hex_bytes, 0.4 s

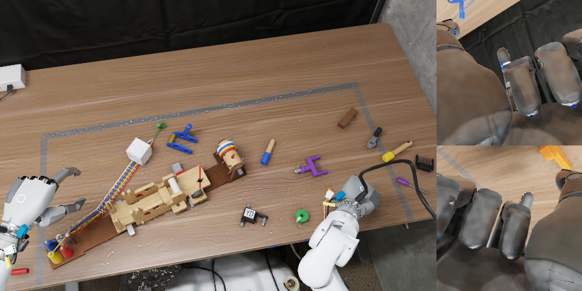R 339 1051 402, 7 99 15, -87 13 -48, 33, tips -63 -142 233, -60 -185 234, -30 -145 134, -9 -147 131, 10 -154 122. L -336 908 365, 34 78 53, -13 -52 85, 54, tips -67 137 226, -66 202 227, -30 153 127, -9 155 123, 10 161 115. Camera 1131, 0 88 47, 100 0 0

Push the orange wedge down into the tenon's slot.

8107FE8B980482E871A43800800800800800800800800800800800800800800800800800800800800800661800800800800800800800800800800800800800800800
